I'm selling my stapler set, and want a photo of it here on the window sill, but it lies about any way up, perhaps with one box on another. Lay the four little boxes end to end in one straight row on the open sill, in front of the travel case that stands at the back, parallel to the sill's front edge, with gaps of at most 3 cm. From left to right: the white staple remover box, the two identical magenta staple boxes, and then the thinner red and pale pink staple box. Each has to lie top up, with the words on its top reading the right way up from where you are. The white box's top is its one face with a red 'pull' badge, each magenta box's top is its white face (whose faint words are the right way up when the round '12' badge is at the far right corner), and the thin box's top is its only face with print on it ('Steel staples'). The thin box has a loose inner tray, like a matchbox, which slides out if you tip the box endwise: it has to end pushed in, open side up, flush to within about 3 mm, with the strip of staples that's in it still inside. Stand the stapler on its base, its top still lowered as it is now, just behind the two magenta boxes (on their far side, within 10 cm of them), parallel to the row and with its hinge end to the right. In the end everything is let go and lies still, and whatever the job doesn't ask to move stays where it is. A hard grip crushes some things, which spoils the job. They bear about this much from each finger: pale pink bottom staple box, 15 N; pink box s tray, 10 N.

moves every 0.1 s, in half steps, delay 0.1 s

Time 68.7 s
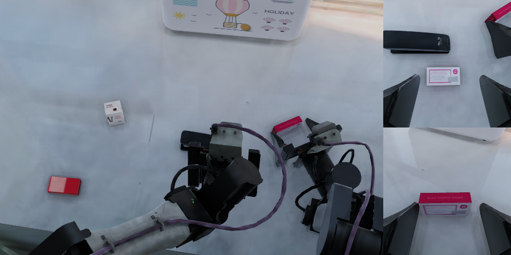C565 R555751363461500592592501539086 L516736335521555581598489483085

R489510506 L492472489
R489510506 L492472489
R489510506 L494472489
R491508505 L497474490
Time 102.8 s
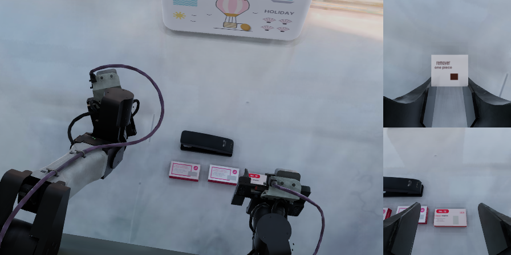C565 R536732328511518598599507487083 L452752369485563576598498520036

R466522489462472516500 L504454499510502497490
R455504494457468522500 L513430492517512493490
R445492498455466527500 L522404485525522488490
R437488495454466529500 L533390475532530485490
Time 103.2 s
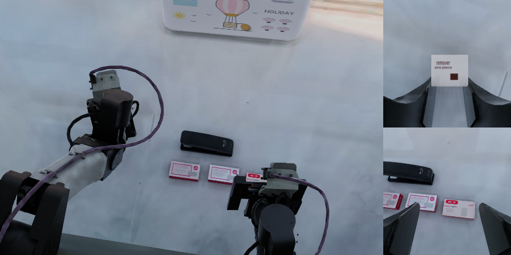C565 R531732328497531595599510499084 L452751367488563577598497518036

R436488491451466527500 L541386476540536482490
R436486489451466527500 L544400469540538482490
R438480489451468527500 L544412465536540483490
R437480487451468527500 L545416463536540483490
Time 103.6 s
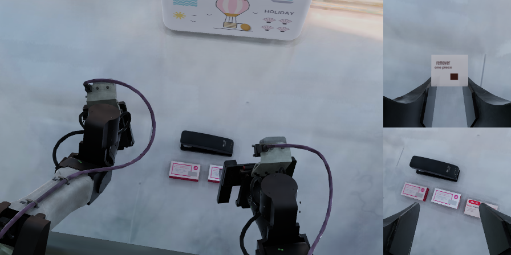C565 R522726329477545587597521514084 L455742361503553585599490503036

R436486487449468527500 L547412463538542482490
R437494485447468528500 L549410461538542482490
R437494483445468526500 L549410459540542482490
R437488481445466526500 L548410457540542482490
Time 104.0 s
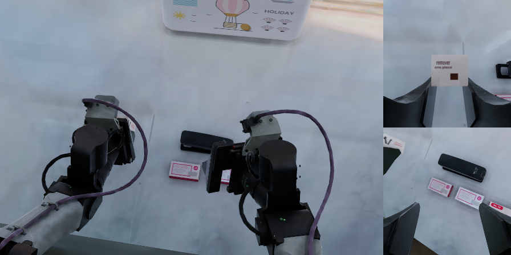C565 R513719331459554573591533526084 L461737353522543587597484483036

R435484481447466526500 L548412453540542482490
R436482477445466526500 L548412453540544482490
R435484473445466526500 L546412451540544482490
R433484471445464526500 L543412449540542482490
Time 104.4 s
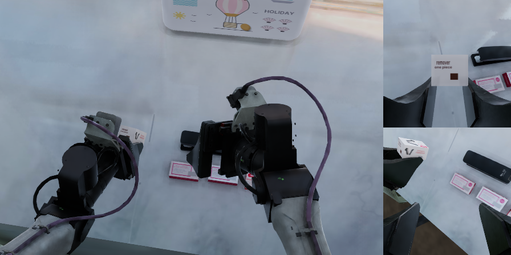C565 R504713333443561556582548532084 L467731345542531586591480463036

R431484468445464524500 L541414448540542482490
R433484467445462524500 L539414446540542482490
R437486467447464522500 L535420449538540484490
R454496464454472519500 L527428460533530487490
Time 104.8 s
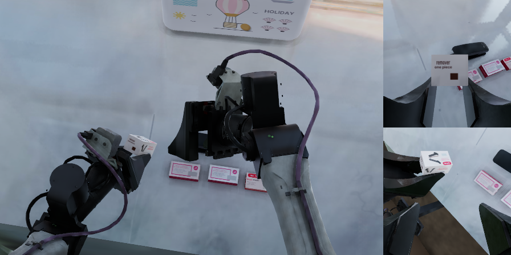C565 R495707335430562534571561535084 L472725337559517579580479444036

R463502465458476516500 L522436469529526488490
R467504470464480513500 L514444474525520490490
R467500482467482513500 L510452474523518491490
R471504482471484512500 L508458475519516493490
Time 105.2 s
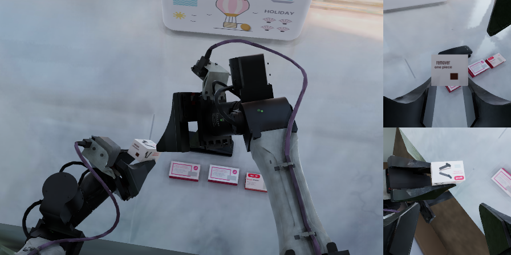C565 R490706334424561521564568535084 L475721334567509573573481435036

R479506479473488510500 L505460481517512493490
R483510482477490507500 L502466486513508494490
R484512490479492507500 L499472490511504494490
R483514496483492507500 L497478490509504495490
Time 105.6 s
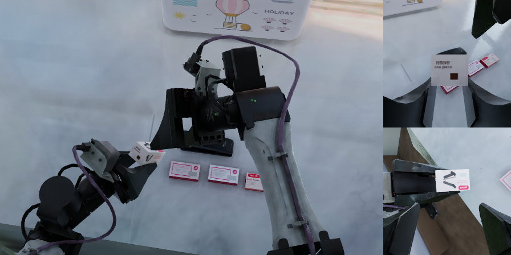C565 R486705334421560514560572535084 L476719332572504570569483430036

R484518498483494507500 L495482493508502497490
R487516494482494505500 L497484492508502497490
R491514491482496505500 L497486492506502497490
R492512489482496505500 L499486492506502497490
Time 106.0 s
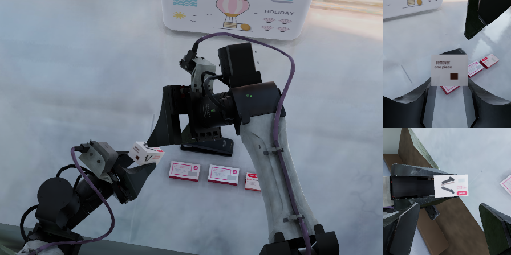C565 R485705336421559513559572536084 L475719332572503570569483430036

R494512487482496505500 L499486492506502497490
R494512487482496505500 L499486492506502497490
R494512487482496505500 L497486492
R494514487484496504500 L497486494
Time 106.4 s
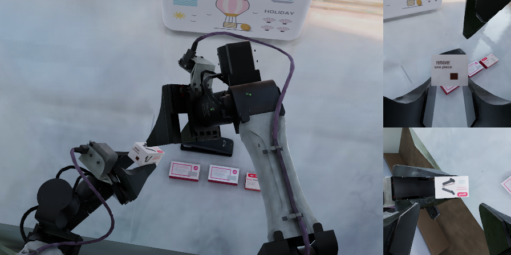C565 R484705336420559511559573535084 L475719331572503569569484429036

R496508488488498504500 L499486496
R499502492494500503500 L500486498
R499496496 L500488498
L500492500
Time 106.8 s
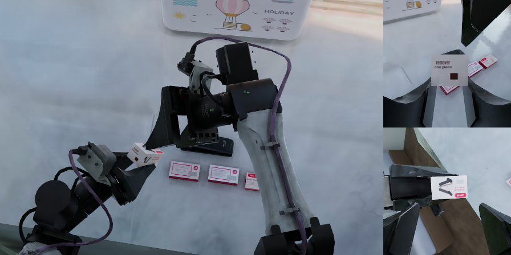C565 R484707335419558507557576532084 L475718331572501569568485428036

hold
hold
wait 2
R492506497500500502500
R481510495503498506500
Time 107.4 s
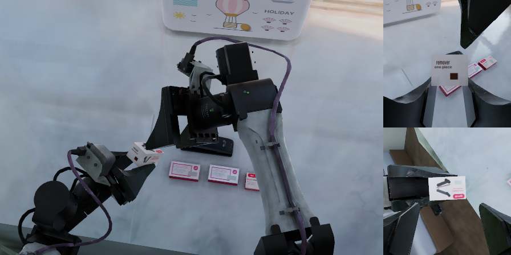C565 R484707335419558507557576532084 L475717331573500569568485428036

R471512498503496508500
R464502503507494507500
R465492509511494506500
R471496510509496505500
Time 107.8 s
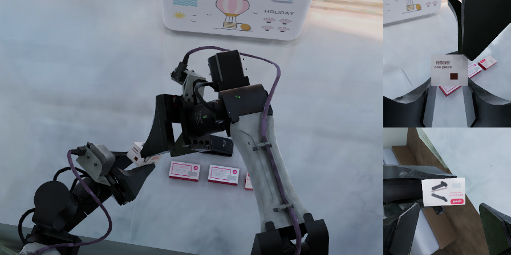C565 R480712332418557502555578530084 L475717331573500569568485428036

R478500513507496503500
R482504515507498503500
R480508517
R478512517504498501500
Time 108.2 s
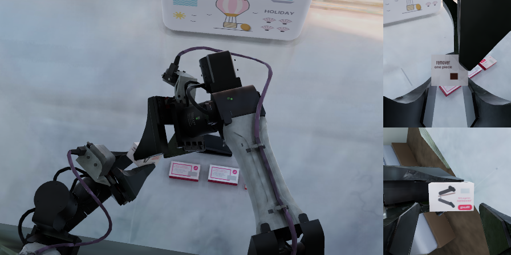C565 R478711331418557501554578532084 L475717331573500569568485428036

R478514517
R482514519
R489510520
R493504521507500503500
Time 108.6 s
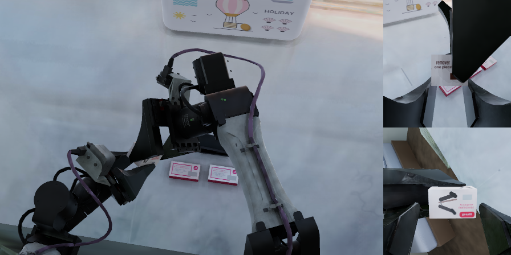C565 R475713331418557499553578533084 L475717331573500569568485428036

R493502521507500503500
R493502521507500503500
R493502521507500503500
R495502519
R498500512
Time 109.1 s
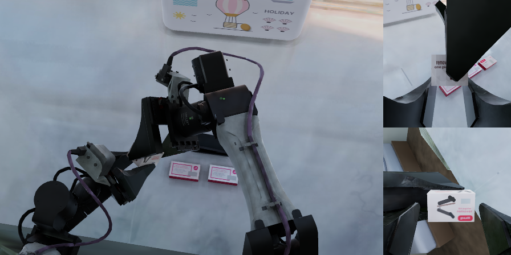C565 R475713332417556500553578534084 L475717331573500569568485428036

R499498506
hold
hold
hold
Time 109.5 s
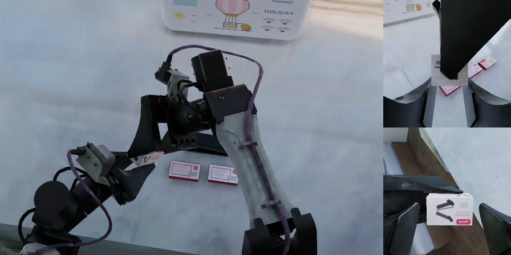C565 R474713333417555500552578535084 L475717331573500569568485428036

hold
R500498500500500498460
R500500500500500498460
R502500498498500498460
